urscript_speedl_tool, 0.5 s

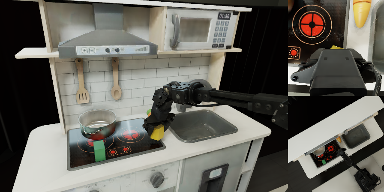R 46 306 475, -16 93 34, 90 0 44, 38. Camera 356, 1 39 92, 100 -3 0

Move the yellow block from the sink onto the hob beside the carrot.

speedl(in_tool([-0.011, -0.004, 0.025, 0.00, 0.02, 0.01]), a=5)
rq_move(6)
